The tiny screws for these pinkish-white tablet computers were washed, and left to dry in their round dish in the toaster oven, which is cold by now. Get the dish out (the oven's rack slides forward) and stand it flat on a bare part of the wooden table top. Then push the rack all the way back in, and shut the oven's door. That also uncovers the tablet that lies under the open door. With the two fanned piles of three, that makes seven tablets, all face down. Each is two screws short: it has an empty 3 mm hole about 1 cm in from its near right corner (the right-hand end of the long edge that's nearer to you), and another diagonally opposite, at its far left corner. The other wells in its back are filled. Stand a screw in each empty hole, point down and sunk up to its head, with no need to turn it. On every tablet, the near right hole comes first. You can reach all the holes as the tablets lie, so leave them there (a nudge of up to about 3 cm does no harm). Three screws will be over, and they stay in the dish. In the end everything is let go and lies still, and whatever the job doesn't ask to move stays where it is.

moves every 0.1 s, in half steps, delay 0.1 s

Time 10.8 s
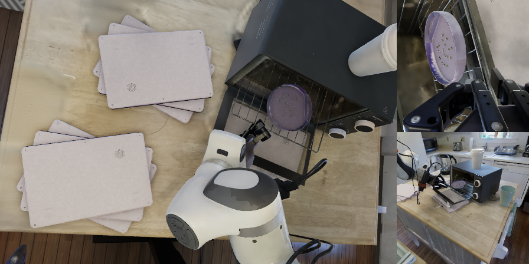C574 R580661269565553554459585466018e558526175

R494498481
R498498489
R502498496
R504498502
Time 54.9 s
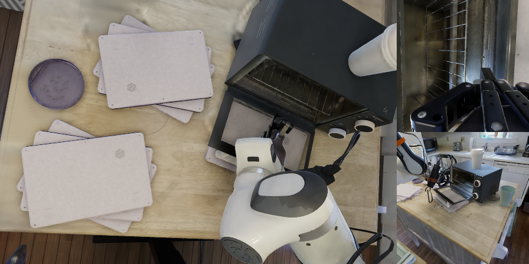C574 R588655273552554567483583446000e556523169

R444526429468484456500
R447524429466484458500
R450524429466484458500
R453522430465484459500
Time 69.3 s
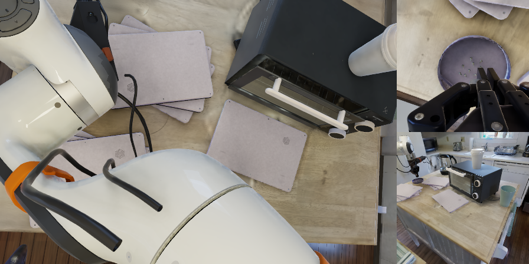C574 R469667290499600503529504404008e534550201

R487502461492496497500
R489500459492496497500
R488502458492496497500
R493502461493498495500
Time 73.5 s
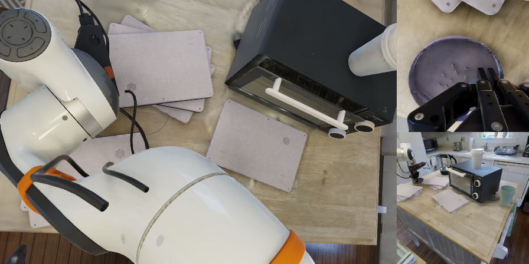C574 R469680284499600499530500405008e533553203

R495510510
R497504508
R497506505
R498506504
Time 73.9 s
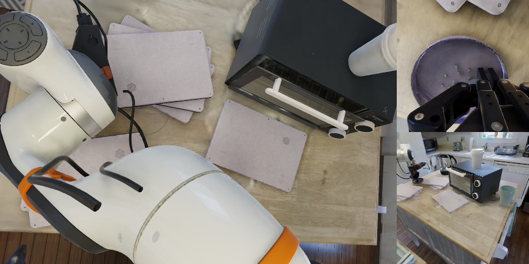C574 R469681284500600501530501405008e533554204

R498504501
R500504500
hold
hold
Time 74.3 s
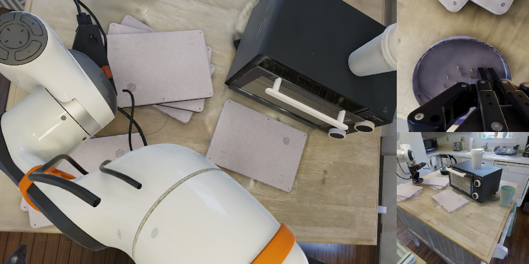C574 R469681285500600501530501405008e533555204

hold
hold
hold
hold
hold
R500502500
R500504500
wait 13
R502502499500500500492
R502502499500500500492
R502502499500500500495
hold
hold
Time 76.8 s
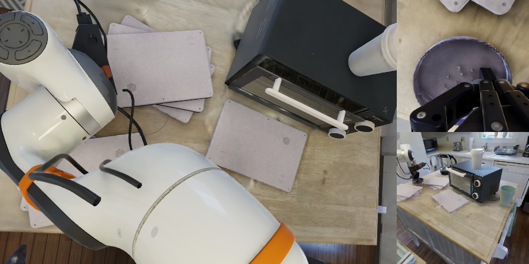C574 R469681285500600501530501405002e533555204

hold
R500476497
R500452497
R513424481506496495498
R524394464512492490498
R542398435518486482498
R557414409526482475498
R555438411523486478498
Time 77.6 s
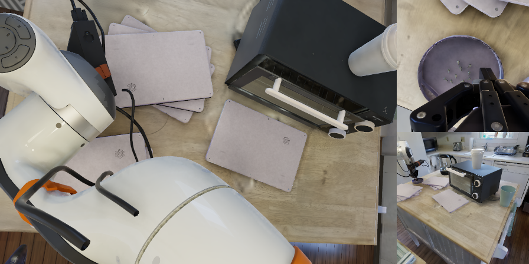C574 R470674284504600507535505406002e533549200

R564454406525484476498
R570460406525484476498
R563462420523486480498
R565462416523486478498
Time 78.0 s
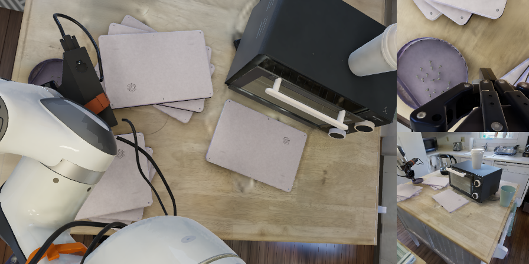C574 R475672274514598517543510410002e532540191

R566458412525484476498
R558460424523488480498
R559458418523486480498
R563458417525486476498
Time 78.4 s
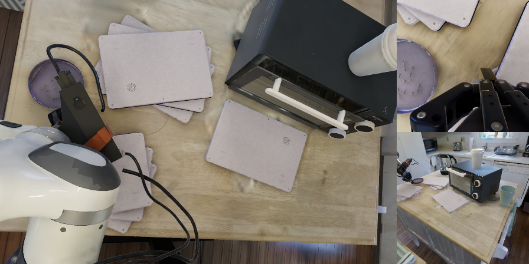C574 R483672263524592530552514416002e531534182

R557460428521488479498
R561460421522488476498
R570458419523488472498
R565456431520490475498
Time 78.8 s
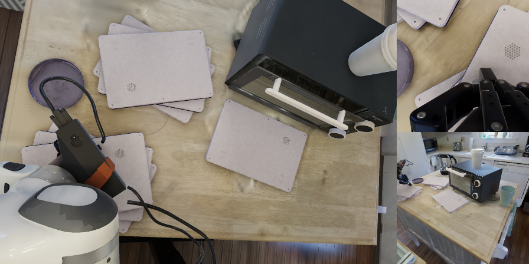C574 R488671253531586540560515422002e530529176

R567456427523490472498
R571454426525490471498
R563456435522490473498
R565456428523490472498
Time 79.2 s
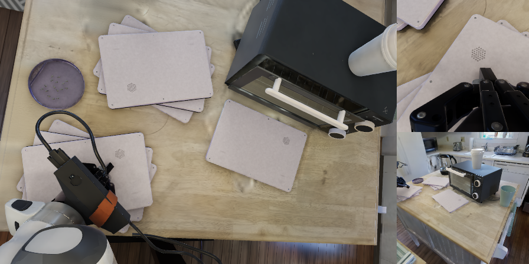C574 R495671243539578550567513427002e529527170

R567454427525490468498
R560456438523490472498
R561456432525490471498
R562456434524490469498
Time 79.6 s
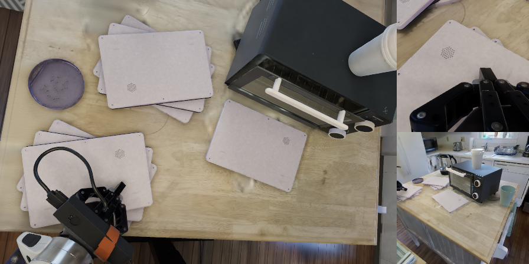C574 R502670233546567558573509432002e528525165

R558458442522492473498
R554462449520492475498
R549466458520492477498
R545472464519494479498
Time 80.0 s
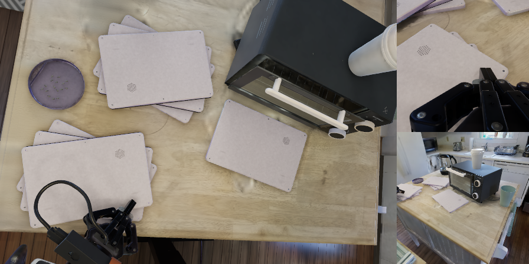C574 R508668224552556565577504436002e525525162

R539476469516494481498
R533480474513496484498
R530482480512498487498
R525480486511498491498
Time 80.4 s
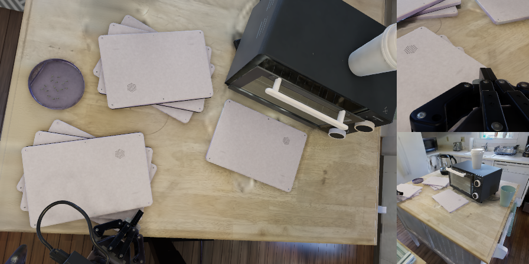C574 R511668219554549569579501438002e523526162

R520484493509500492498
R519488497509500495498
R516490500507500496498
R513490502507500496498
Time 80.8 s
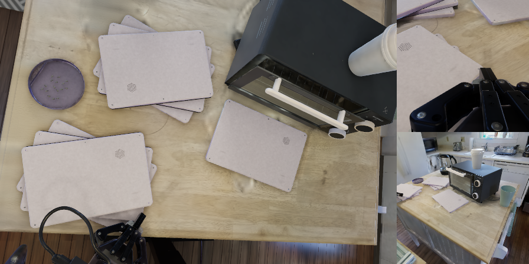C574 R513670217554546570579499439002e521527163

R511486504507500496498
R510484505507500496498
R508482506506500498498
R507480508507500499498
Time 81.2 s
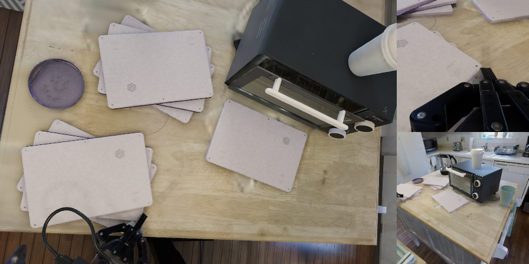C574 R513671217555546570579499439002e520528164

R507478508507500499498
R507478508507500499498
R507478508506500498498
R507478508506500498498
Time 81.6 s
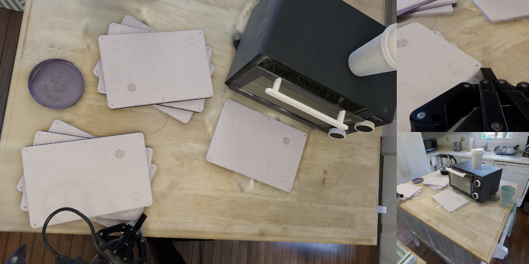C574 R513671217554546570579499439002e520528164

R505478506506500498498
R504482505
R503486503
R504490502
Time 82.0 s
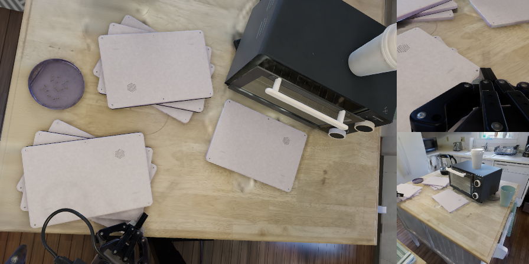C574 R514669218555544571579500439002e520528164

R506494500
R506496498
R505498496
R505500496
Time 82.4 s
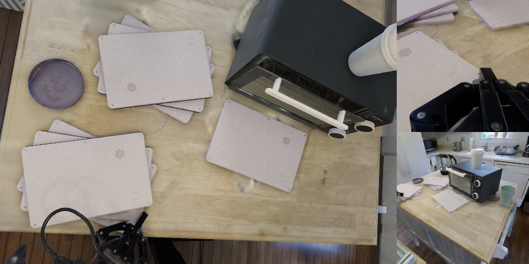C574 R514668218555543572579501439002e521528163

R503500497
hold
hold
hold
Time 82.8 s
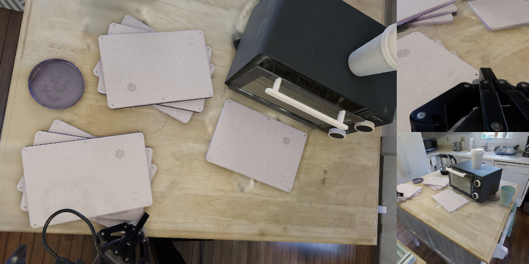C574 R514668218555543572579501439002e521527163

hold
R503506510
R508508519
R511510528
R512512529
R511516528
R508518525
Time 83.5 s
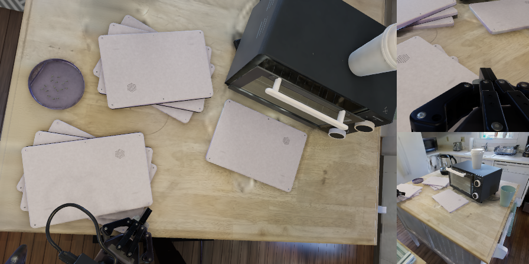C574 R516668221555542572579501439002e522527164

R505520522
R503522516
R501524510
R498526507
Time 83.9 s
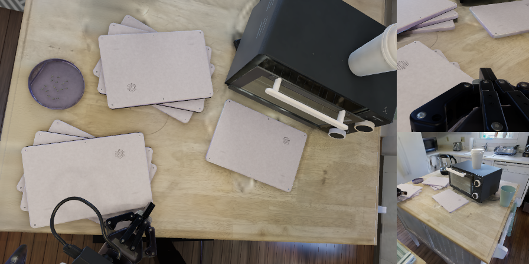C574 R517668224555542572579501439002e522527165

R495526504
R495526504
R495524504
R494524505
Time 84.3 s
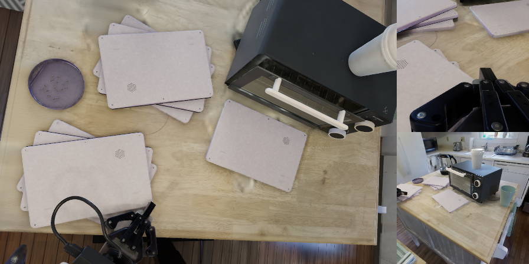C574 R518668224555542572579501439002e522528165

R494522505
R494522505
R495520507
R494516505
R495510504
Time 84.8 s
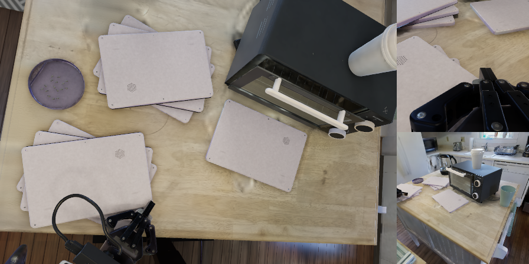C574 R517670224555543572579500439002e521528166

R497506500
hold
hold
hold
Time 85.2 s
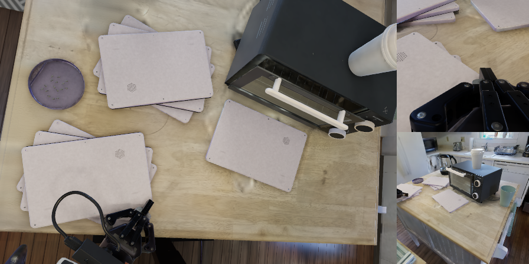C574 R517672224555544571579499439002e520529168

hold
hold
hold
hold
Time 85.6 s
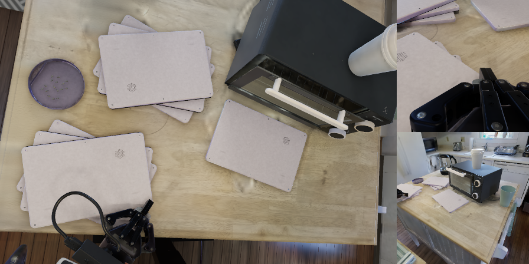C574 R517672224555544571579500439002e520530168

R502498499
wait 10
R500498503
hold
R501500502
hold
hold
hold
hold
R500502500
hold
hold
hold
hold
R500504500
hold
R500504500
R500504500
R500504500
R500504500
hold
hold
hold
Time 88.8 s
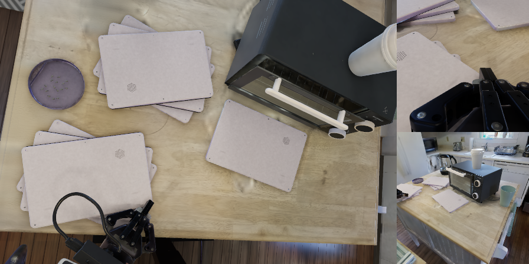C574 R517672224555544572579500439002e520530168

hold
R497502500
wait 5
R498502501
hold
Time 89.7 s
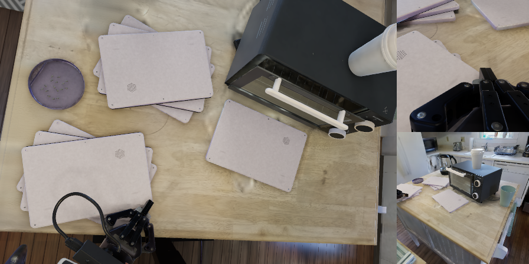C574 R517673224555543571579500439002e519530168

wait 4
R499500498500500500514
R499500498500500500512
R499500498500500500510
R500498500
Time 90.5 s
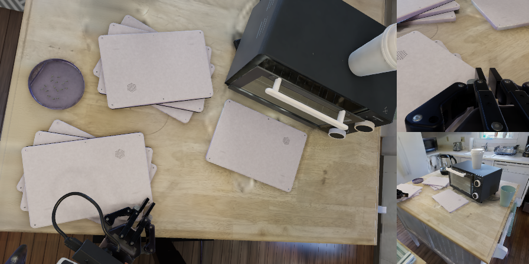C574 R517673224555543572579500439014e519530168

R502496499
R503492497
R498480491492502507500
R493468485485502510500
R485462473473500521500
R484454463462500527500
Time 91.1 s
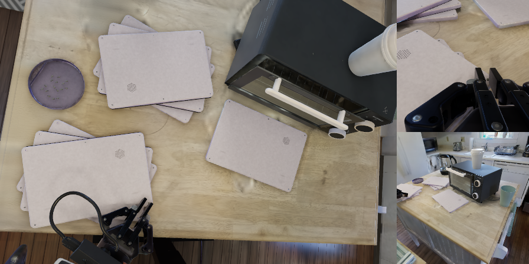C574 R515672224554547570579501439014e521529167

R486448456458500531500
R491442452456498532500
R499452462470498523500
R508464472482496516500
